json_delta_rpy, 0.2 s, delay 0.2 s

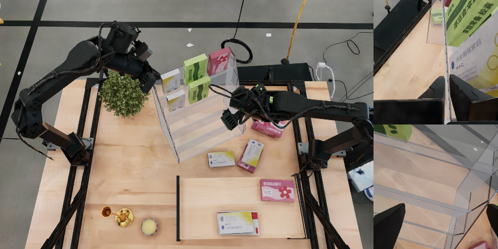R 148 -136 221, 54 36 -76, 66 -75 11, 78. L 195 126 323, 15 -71 -69, -86 -44 27, 3. Camera -291 17 1058, 39 2 -92, 2 -100 -1

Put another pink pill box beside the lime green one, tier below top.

{"right": {"position": {"x": 3.3, "y": -45.1, "z": -31.7}, "rotation": {"roll": -7.6, "pitch": 8.6, "yaw": 3.9}, "grip": 1.00}, "left": {"grip": 0.00}}
